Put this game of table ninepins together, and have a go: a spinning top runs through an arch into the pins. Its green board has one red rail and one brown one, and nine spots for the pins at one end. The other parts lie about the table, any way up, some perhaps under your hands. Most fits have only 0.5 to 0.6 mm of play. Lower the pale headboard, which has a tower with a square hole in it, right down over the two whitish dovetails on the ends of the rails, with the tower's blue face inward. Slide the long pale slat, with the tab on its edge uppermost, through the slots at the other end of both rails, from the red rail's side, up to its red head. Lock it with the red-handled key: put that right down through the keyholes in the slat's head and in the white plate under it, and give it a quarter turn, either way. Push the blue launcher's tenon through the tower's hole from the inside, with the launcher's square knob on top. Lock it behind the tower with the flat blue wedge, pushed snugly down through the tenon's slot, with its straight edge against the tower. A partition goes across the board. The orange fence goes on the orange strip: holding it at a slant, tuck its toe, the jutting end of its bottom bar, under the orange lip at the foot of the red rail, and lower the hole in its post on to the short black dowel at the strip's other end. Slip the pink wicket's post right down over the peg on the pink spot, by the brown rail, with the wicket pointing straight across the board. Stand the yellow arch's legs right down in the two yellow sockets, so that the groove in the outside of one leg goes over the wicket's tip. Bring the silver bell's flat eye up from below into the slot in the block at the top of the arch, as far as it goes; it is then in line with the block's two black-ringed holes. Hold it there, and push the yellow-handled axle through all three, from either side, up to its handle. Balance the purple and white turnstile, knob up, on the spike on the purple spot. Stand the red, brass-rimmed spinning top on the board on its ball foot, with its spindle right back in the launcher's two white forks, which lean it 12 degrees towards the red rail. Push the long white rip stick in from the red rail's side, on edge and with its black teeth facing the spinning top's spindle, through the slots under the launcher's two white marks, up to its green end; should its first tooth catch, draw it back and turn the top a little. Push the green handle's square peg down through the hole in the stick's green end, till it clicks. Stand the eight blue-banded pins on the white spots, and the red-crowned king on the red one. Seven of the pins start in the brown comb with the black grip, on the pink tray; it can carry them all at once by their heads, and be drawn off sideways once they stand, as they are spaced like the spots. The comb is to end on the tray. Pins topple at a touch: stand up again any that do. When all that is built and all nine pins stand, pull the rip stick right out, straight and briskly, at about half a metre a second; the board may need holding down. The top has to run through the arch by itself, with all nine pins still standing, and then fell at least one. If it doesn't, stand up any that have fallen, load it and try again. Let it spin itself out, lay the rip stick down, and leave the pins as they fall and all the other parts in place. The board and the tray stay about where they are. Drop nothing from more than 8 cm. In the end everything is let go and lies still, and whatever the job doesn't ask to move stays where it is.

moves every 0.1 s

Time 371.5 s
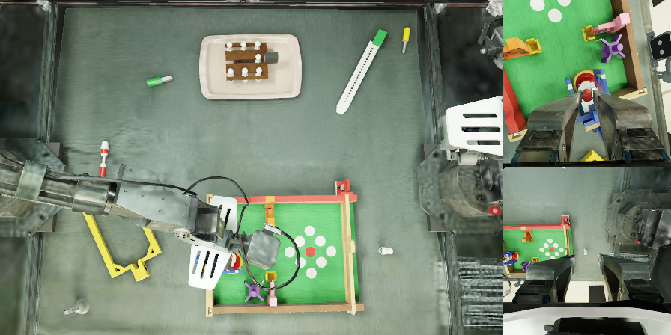C579 R573633279500600500400500499029 L493694245525593472525522594011

L499500501500499500509
L500500500500499500506
hold
hold
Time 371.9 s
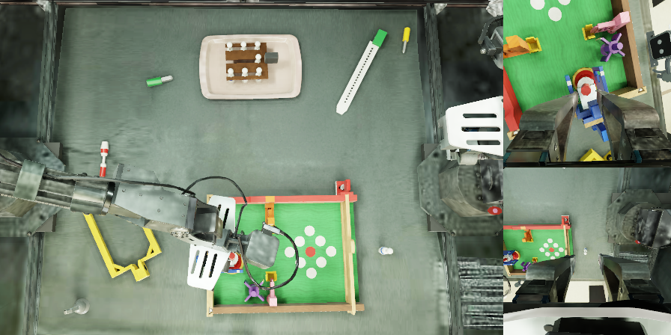C579 R573633279500600500400500499029 L493694245525593472524522594019

hold
hold
hold
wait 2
R492511507501503498517 L503485504
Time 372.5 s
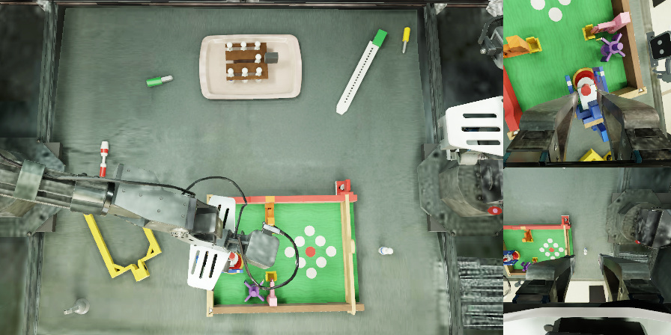C579 R573633279500600500400500499033 L493694245524593472524522594019

R483522514502506496517 L505469507499499498500
R475532526504509496510 L498453513502505497500
R472535534505511497500 L491445519504511496500
R473537540506512499500 L480447526507518496500
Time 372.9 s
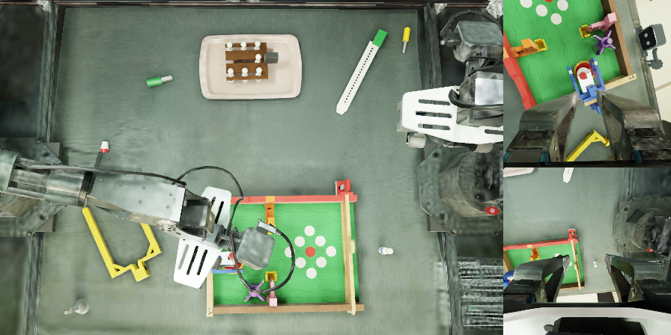C579 R564643288503600505401502510046 L489680248523593473534519592019

R476538543507512499500 L474450528509522497500
R481539545507511499500 L468454530510524498500
R485539546507510498500 L466456531511525498500
R490539546506509498500 L463459530510525498500
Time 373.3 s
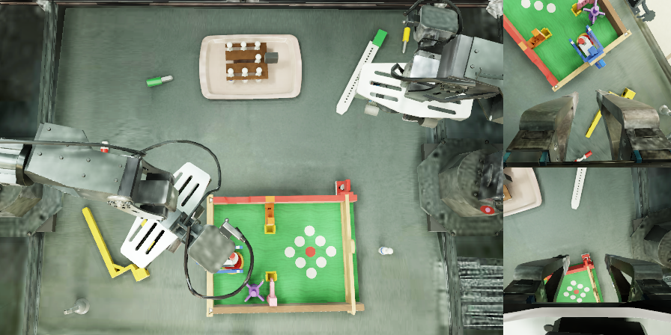C579 R556656303505599512403502524046 L477664257517596478562507578019

R494540546506509498500 L462461531510525499500
R499541547506508498500 L459464530510525500500
R502541547506507498500 L458467529509524501500
R506541545505507498500 L456469528509523502500
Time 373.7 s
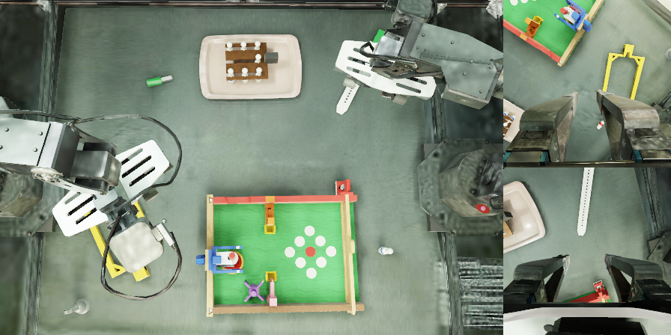C579 R555669317509598517406503533046 L464653265513598485582498557019

R509541544505506498500 L454471528509523503500
R514542542505505498500 L453473527508523504500
R517542540505505498500 L452475526508522505500
R521543537504505498500 L451477524507521505500
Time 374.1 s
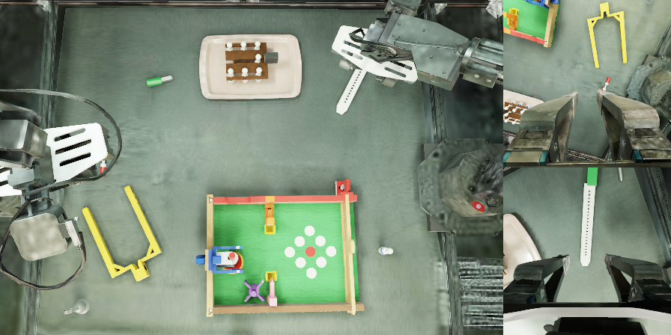C579 R559686334513597522409503541046 L444641274507600493596495526019

R522543534503504498500 L452479522506521506500
R523544530502503498500 L456483518505519506500
R524544526502502498500 L461486514505517506500
R514535520503501501500 L477493508503510505500
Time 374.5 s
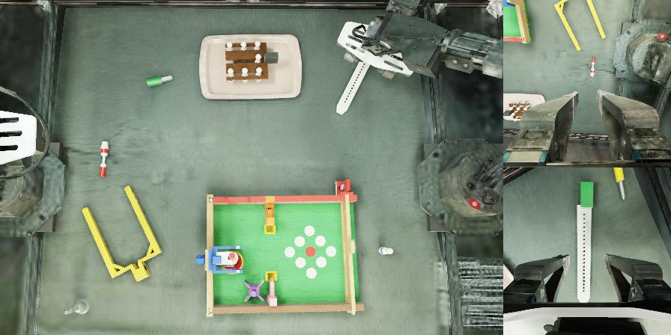C579 R566702345516596523411504545046 L428634278502600499600498502019

R504527515504500503500 L492498504501504504500
R499514508503500502500 L500501502500501503500
R500505503 L502502501
L503502501
